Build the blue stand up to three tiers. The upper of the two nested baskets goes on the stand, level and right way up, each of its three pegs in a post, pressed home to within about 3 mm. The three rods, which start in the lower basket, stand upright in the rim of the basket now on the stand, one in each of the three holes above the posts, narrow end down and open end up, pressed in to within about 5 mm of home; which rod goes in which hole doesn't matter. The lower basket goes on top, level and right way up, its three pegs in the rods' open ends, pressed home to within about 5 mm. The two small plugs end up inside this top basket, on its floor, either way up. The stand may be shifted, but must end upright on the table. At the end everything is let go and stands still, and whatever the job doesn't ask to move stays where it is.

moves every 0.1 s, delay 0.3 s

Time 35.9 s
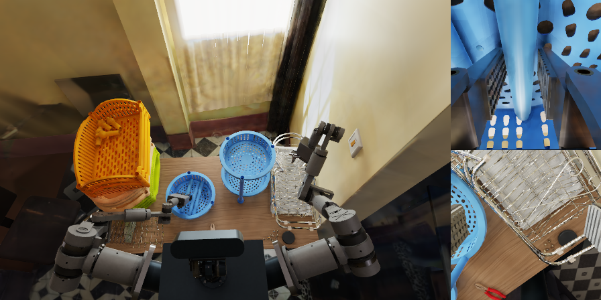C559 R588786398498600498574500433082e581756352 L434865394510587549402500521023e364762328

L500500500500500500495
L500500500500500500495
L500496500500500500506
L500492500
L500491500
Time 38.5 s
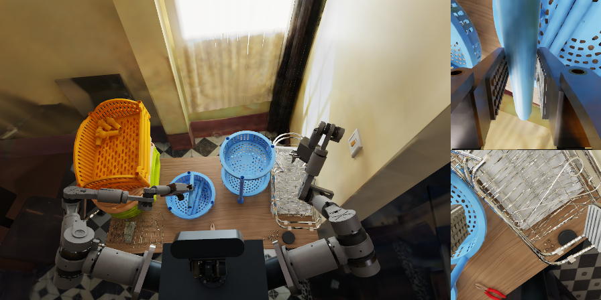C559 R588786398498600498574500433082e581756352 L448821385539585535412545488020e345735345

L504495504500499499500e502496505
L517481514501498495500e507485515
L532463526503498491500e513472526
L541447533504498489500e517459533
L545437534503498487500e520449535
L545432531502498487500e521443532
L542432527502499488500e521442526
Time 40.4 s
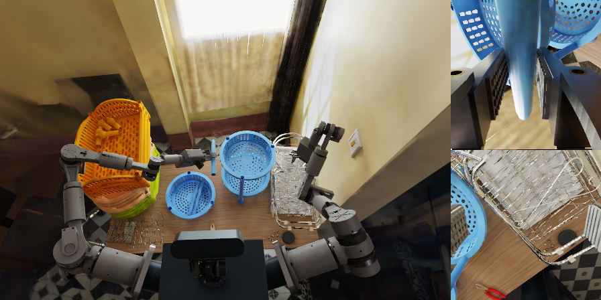C559 R588786398498600498574500433082e581756352 L481771408562566542434573484020e360694368

L544486524488486488500e536510508
L552483524485483484500e542511507
L557482524483482482500e547512505
L561481521480481481500e551513503
L562480517477480480500e554513499
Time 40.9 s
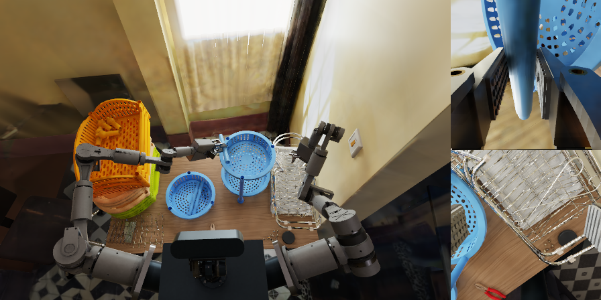C559 R588786398498600498574500433082e581756352 L496767420565562545454579458020e373698371

L562481513476481479500e554513496
L560485508475481479500e553513492
L555489504475482480500e551513489
L550492499474483481500e547512486
L543496496475484483500e542510485
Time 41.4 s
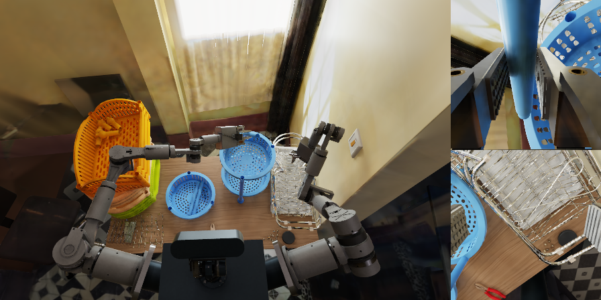C559 R588786398498600498574500433082e581756352 L528757431570554547508560420020e399705371

L536499494479487485500e536509485
L529502492483490489500e529507487
L520503495487492493500e522505489
L512501496492496495500e513503493
L504500498497499498500e504501498
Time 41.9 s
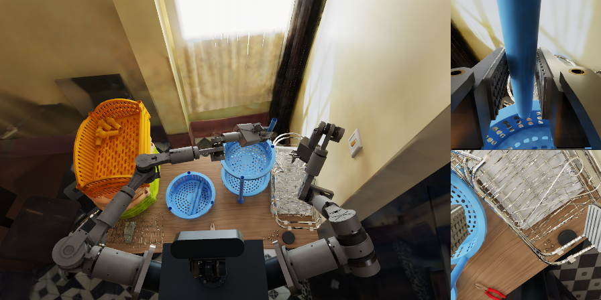C559 R588786398498600498574500433082e581756352 L551754432573550546547512412020e421710366

L501501499
hold
hold
hold
hold
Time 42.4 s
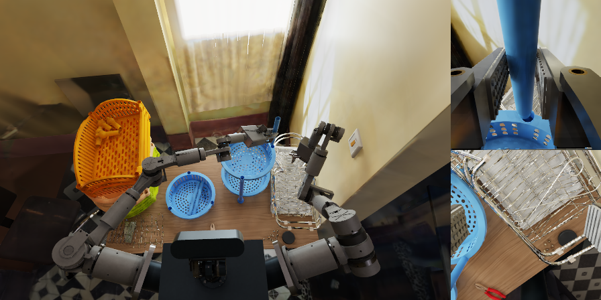C559 R588786398498600498574500433082e581756352 L555754430574550545552500414020e427712363

L501502498
L503505496
L503506496
L502507497
L500507499
L500507500e500494502
L500507501e500493502
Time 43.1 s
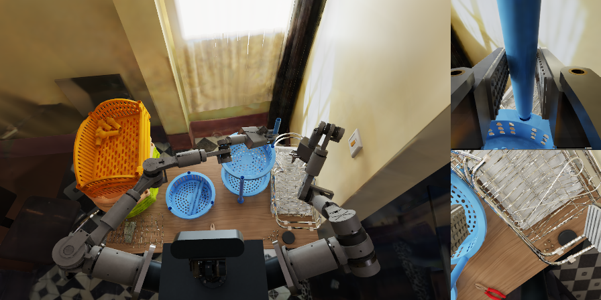C559 R588786398498600498574500433082e581756352 L556756429574550545552500415020e428713362

L500507500
L500507500
L499509500
L500507500
L500505500
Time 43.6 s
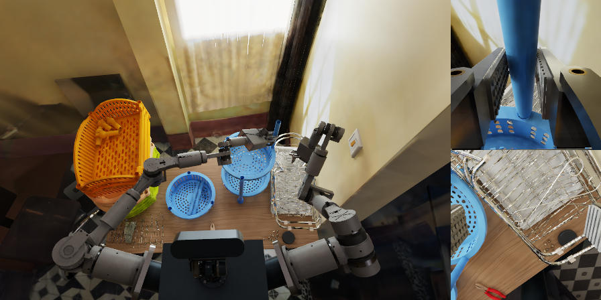C559 R588786398498600498574500433082e581756352 L557759429574550545552500414020e428712362

L499506499e499496502
L498507499e498496502
L498505500
L499504500
L498505499
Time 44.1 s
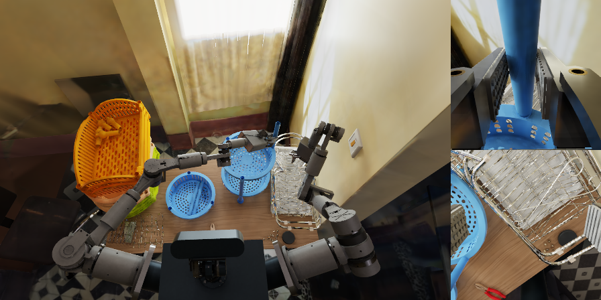C559 R588786398498600498574500433082e581756352 L557762429574549545552500414020e428713362

L498505499
L499506500
L499505500
L499504499e500495502
L499504499e500494502
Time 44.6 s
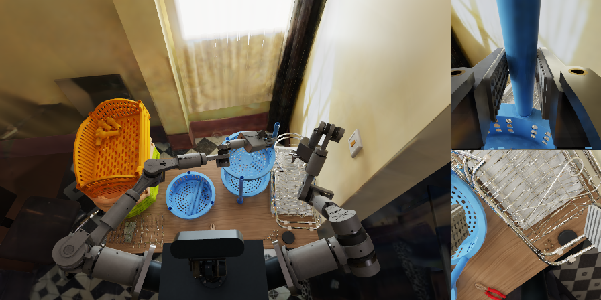C559 R588786398498600498574500433082e581756352 L556763429575549545552500414020e428713362

L499501501
L501496501
L501495501
L502494501
L501497500
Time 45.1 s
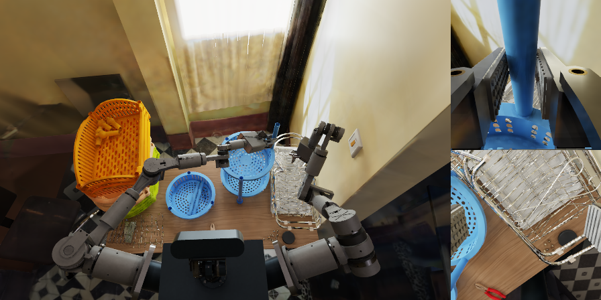C559 R588786398498600498574500433082e581756352 L556764429574550545552500414020e428712363

L501499500
Le501495501
hold
hold
hold
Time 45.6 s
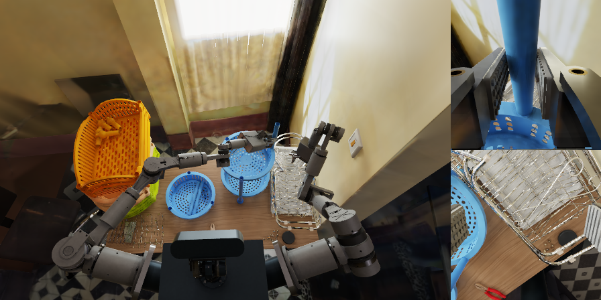C559 R588786398498600498574500433082e581756352 L556764429574551545552500415020e428710363

hold
hold
L499500500500500500520
L499500499500500500520
L499500500500499500516
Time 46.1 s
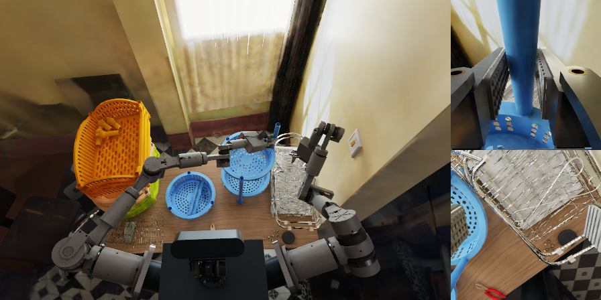C559 R588786398498600498574500433082e581756352 L557764429574551545552500414020e429710363

hold
hold
hold
hold
L499501499500501501500e499501500
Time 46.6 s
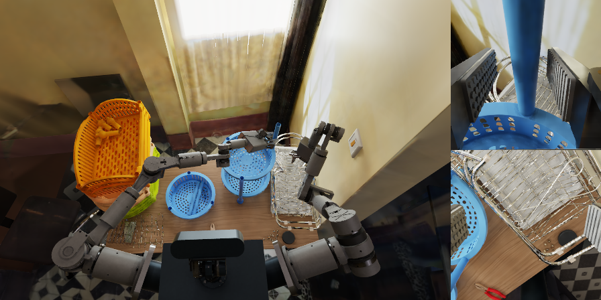C559 R588786398498600498574500433082e581756352 L556763429574550545552501415038e429710363

L495506498502501503500e496506500
L489511497504502505500e491513501
L483514496505503507500e486520501
L476515498506503509500e482525500
L469512502507504510500e479529498
L462509507508503511500e476532496
L454506514509502511500e475534494
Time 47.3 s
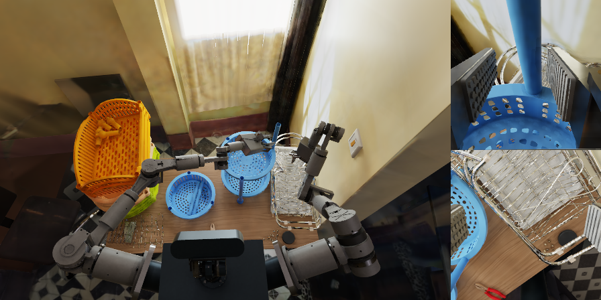C559 R588786398498600498574500433082e581756352 L551768427570554546548512413038e424716363

L444506519509501512500e473536491
L436507524508499512500e473534489
L430508526506497512500e474533487
L426509525505496512500e477530486
L429509522504496511500e479526486
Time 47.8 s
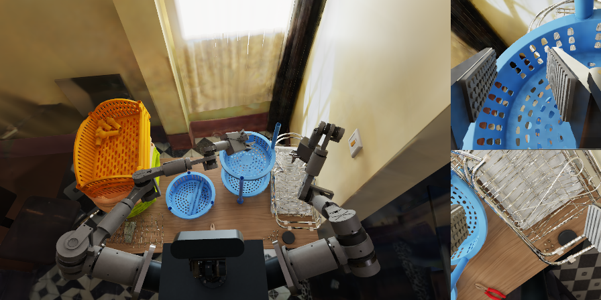C559 R588786398498600498574500433082e581756352 L526771434558561554539538416038e411733359

L435511517502496510500e483521487
L449510511500497508500e487515490
L471507505499499504500e493509494
L490503501e497504497
L498502499
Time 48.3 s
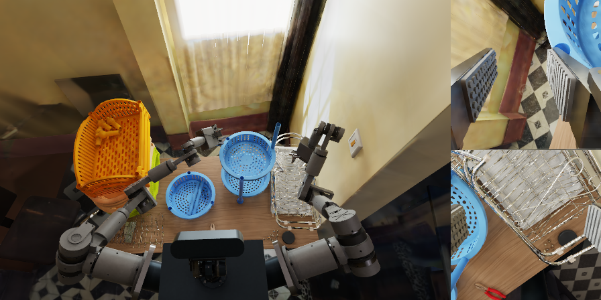C559 R588786398498600498574500433082e581756352 L489775445540566563535553423038e401746353

L500502499
hold
hold
hold
hold
hold
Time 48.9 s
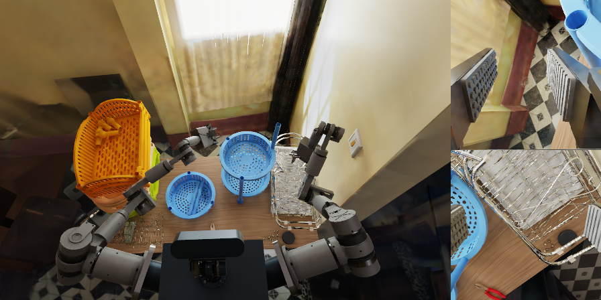C559 R588786398498600498574500433082e581756352 L484776447538567563535553423038e399748351

L499502499501502502500e499501500
L497507498505505507500e494502499
L495516495509510513500e488503499
L492526491511516519500e482503498
L490536486513521524500e478504497
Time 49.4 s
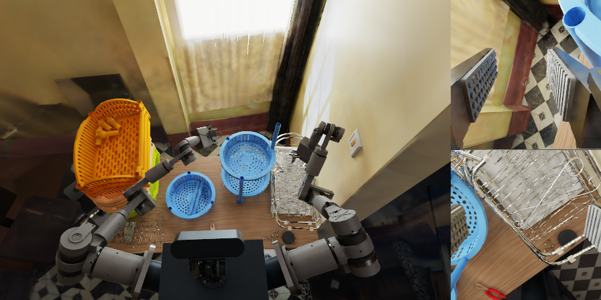C559 R588786398498600498574500433082e581756352 L483777446538567564530556423038e398749351

L487545480514525528500e475505495
L484557472514528531500e472505494
L482566463512530532500e471505493
L476573456510532533500e471505491
L472578448508534532500e471505490
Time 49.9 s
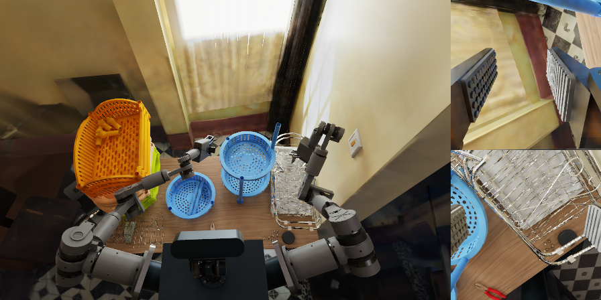C559 R588786398498600498574500433082e581756352 L480792440534567566481573434038e389750349

L467578442505533529500e471504490
L463573440502531526500e474503490
L463565442501528522500e477503490
L466554448500523518500e482502491
L472541458499517513500e487501494
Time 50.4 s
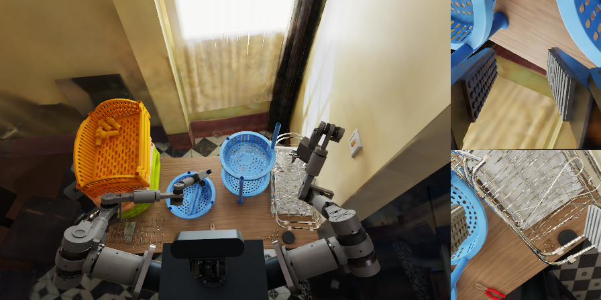C559 R588786398498600498574500433082e581756352 L468830415531576558414548482038e374753344

L483523476499509507500e492501496
L492509492499503503500e498501498
L499501498
hold
hold
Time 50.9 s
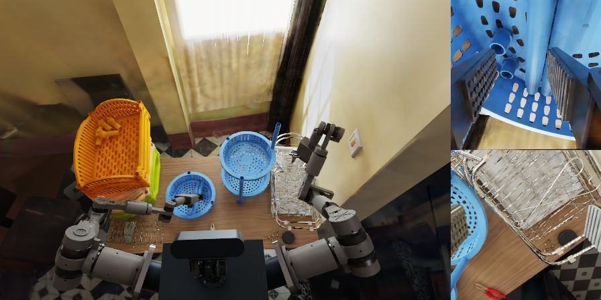C559 R588786398498600498574500433082e581756352 L453855390527585546404521517038e365754340

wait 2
L501505500
L501510500500501500500
L499512500
L500511499
L495506500
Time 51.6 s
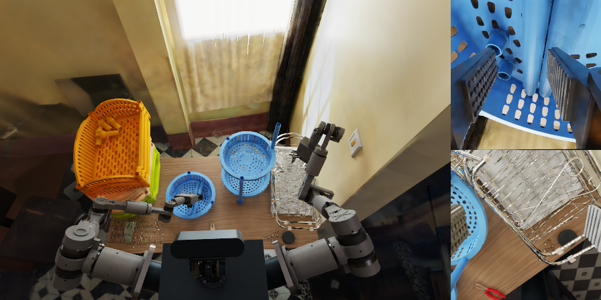C559 R588786398498600498574500433082e581756352 L453856390527585545404521518038e365754340

L490502501
L487502502
L487502502
L491502501
L491502501
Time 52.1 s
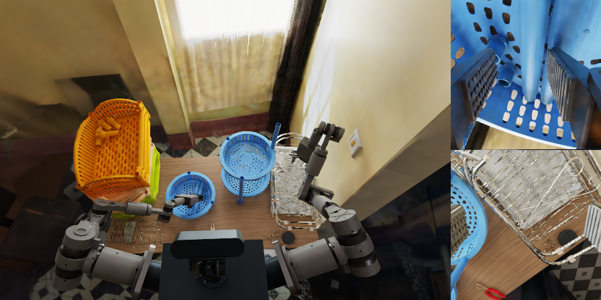C559 R588786398498600498574500433082e581756352 L453859391529584545405522520038e365755338

L491502501
L492502500
L492502500
L493501500500500500500
L493500501
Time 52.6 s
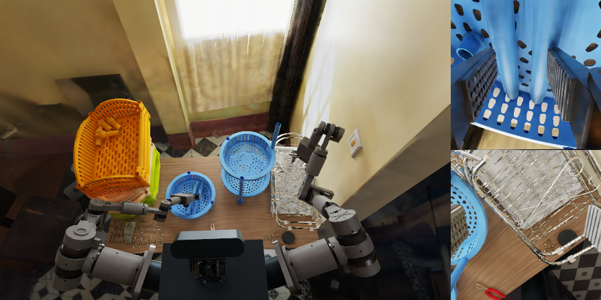C559 R588786398498600498574500433082e581756352 L447859392528584546404521520038e361754338

L495500501
L497497501501500504500
L497494500502500508500
L498491501502501510500
L500489500502501511500
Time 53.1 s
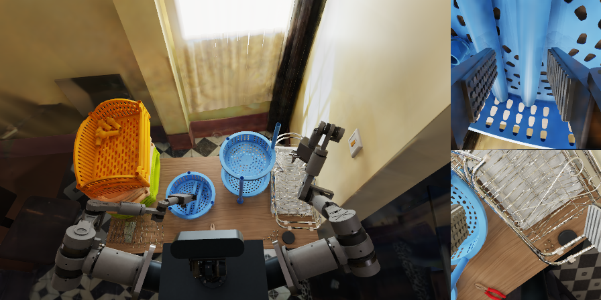C559 R588786398498600498574500433082e581756352 L442860392526585546404519519038e360753338

L501490501503500508500
L502492501502501505500
L500497500500500503500
hold
hold
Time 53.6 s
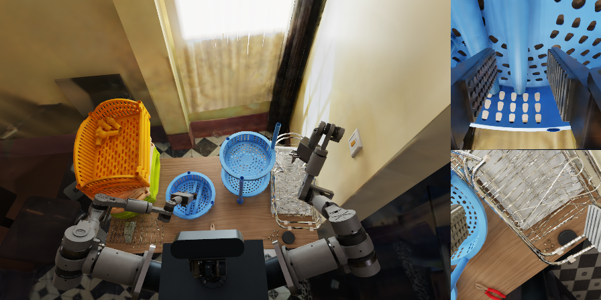C559 R588786398498600498574500433082e581756352 L441856392511587549402502519038e366751343

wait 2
L500504500
L500508500
L500510500
L499511499
L499510499
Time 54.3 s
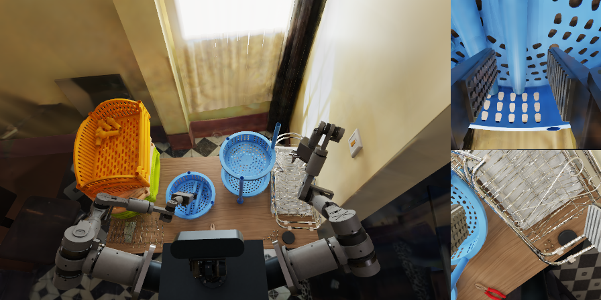C559 R588786398498600498574500433082e581756352 L441856393509587549402500519038e368751343

L500509499
L500508500
L500508500
L500505500
L500505499
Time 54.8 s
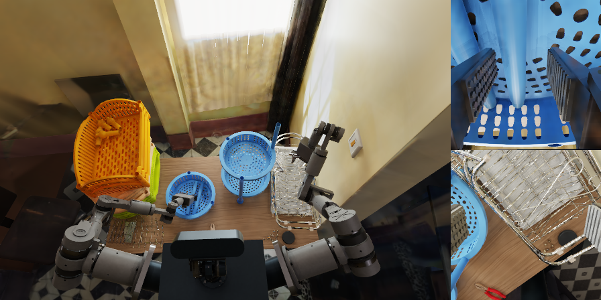C559 R588786398498600498574500433082e581756352 L441861393510587549402500519038e369754342

L500506500
L500505499
L500502499
hold
L500500500500501500495
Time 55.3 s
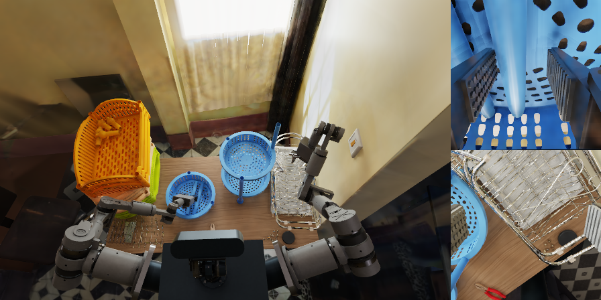C559 R588786398498600498574500433082e581756352 L441864393509587549402500519038e370755341

L500500500500501500495
L500501500500500500495
L500500500500500500492
L500500500500500500492
L500500500500500500492
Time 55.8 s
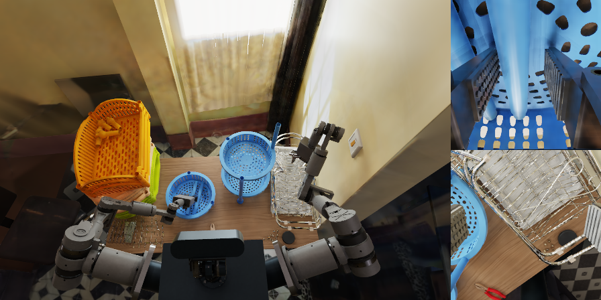C559 R588786398498600498574500433082e581756352 L441865392510587548402500520034e371755341

L500500500500500500492
L500500500500500500492
L500500500500500500492
L500500500500500500492
L500500500500500500495
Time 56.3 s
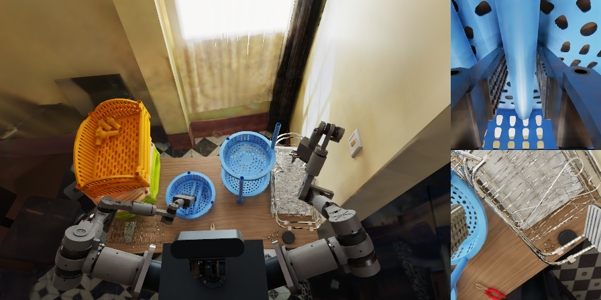C559 R588786398498600498574500433082e581756352 L441865392510587548402500520021e371755341

L500500500500500500495
L500496500500500500506
L500493500
L501492500
L500491501
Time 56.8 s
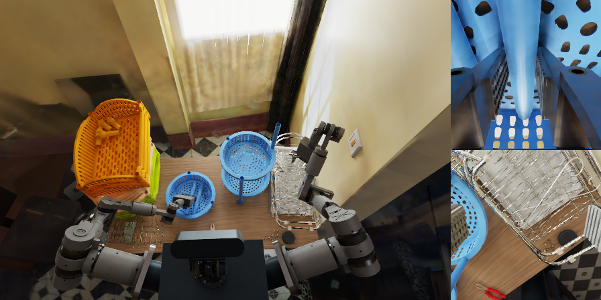C559 R588786398498600498574500433082e581756352 L441865392510587548402500520020e371755341

L500491500
L500492500
L500496500
hold
hold
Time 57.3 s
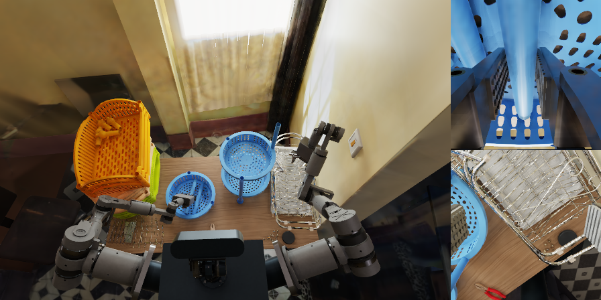C559 R588786398498600498574500433082e581756352 L441860392510587548402500520020e369753342

hold
L503495500499497497500e498500499
L512483500497489490500e494499499
L522466502494480481500e490498498
L530450504492474474500e485497497
L531436508490471470500e482497495
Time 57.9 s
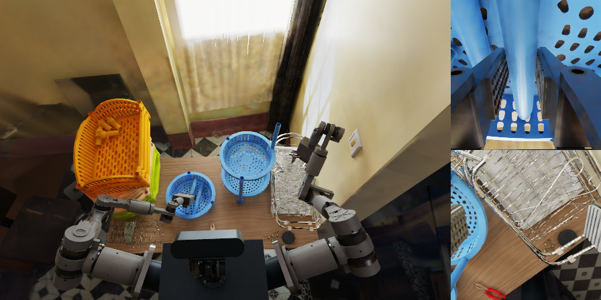C559 R588786398498600498574500433082e581756352 L443857392512587548401505515020e367753342

L528426512490471469500e481497494
L521422515490472470500e481497494
L515425515491476472500e483497494
L508440512494483479500e486497495
L502463507497490488500e491498497
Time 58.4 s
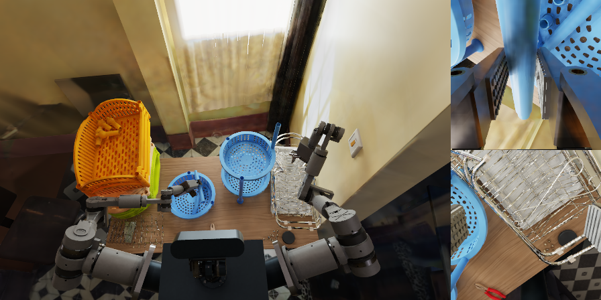C559 R588786398498600498574500433082e581756352 L458826396533583545423551462020e360751340

L501486503499497495500e496499498
L500498501
hold
hold
hold
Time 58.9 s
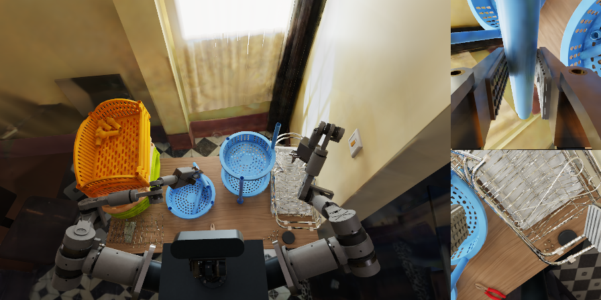C559 R588786398498600498574500433082e581756352 L461804400544576548449565444020e355750338

hold
L504494506500497498500e505501501
L516478523499491491500e515504505
L530457542496483482500e529506509
L538439555493477475500e542507513
L541431558490474469500e551506513
L542430555485472465500e557505512
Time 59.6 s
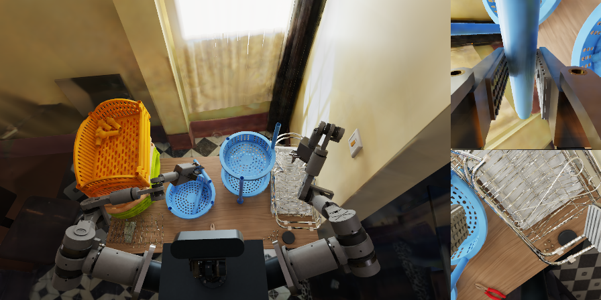C559 R588786398498600498574500433082e581756352 L464798407546572551462568437020e360751339

L541437547480474463500e562502510
L540447536477477464500e561500506
L537463524476480468500e557497503
L536475514477485472500e549496499
L528485506481490479500e537496498
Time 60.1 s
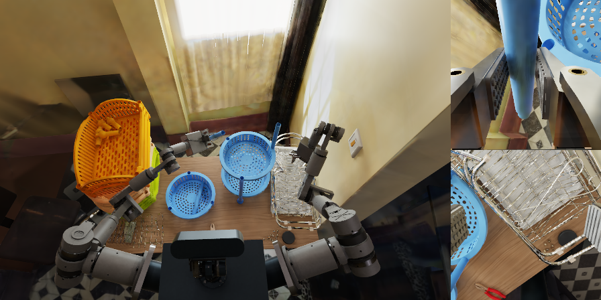C559 R588786398498600498574500433082e581756352 L484764437557555561539547421020e386754346

L519494501488495489500e522497498
L507497500496499496500e508499499
L502499499
hold
hold
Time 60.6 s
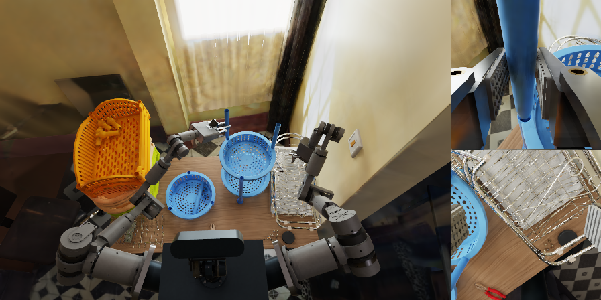C559 R588786398498600498574500433082e581756352 L498755443565550557566501425020e406753346

hold
L500504501
L500507501
L500508501
L501508501e482496507
L501508500e478494510
L498509501
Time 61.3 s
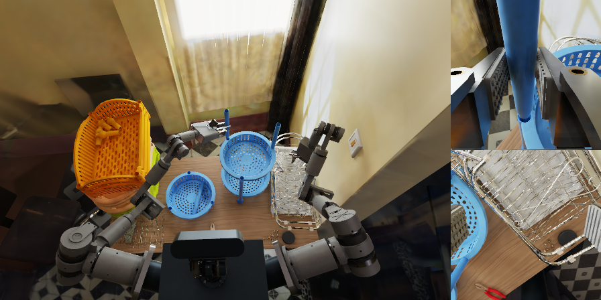C559 R588786398498600498574500433082e581756352 L498756443565550557566500425020e406753346

L498507501
L500507500
L500508500e487496505
L500507500e484495507
L497507501
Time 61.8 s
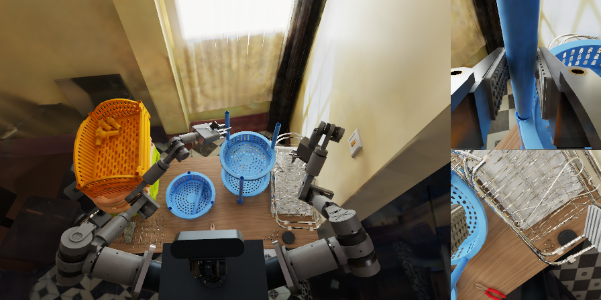C559 R588786398498600498574500433082e581756352 L498760443565550557566500425020e400752348

L499506499
L500506499
L499506499e490496504
L499504499e488495506
L498505500
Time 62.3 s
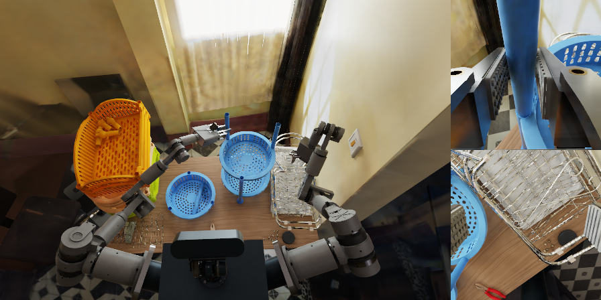C559 R588786398498600498574500433082e581756352 L498763443565550557566500425020e396752349

L499505500
L499505499
L499505499
L499505499e492496504
L499503499e491494505
